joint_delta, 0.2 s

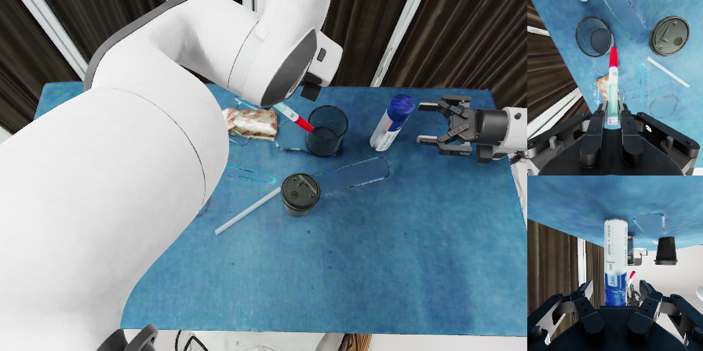R joints -42 64 25 -72 49 92 5, 675 -300 124, 8 98 -17, -100 8 0, 74. L joints -38 21 18 -102 2 129 39, 636 32 230, 16 10 -98, -95 28 -12, 16. Camera 210 2 845, 38 4 -92, 11 -99 0

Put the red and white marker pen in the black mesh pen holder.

R500500500500500500500499 L442616520695619358443484
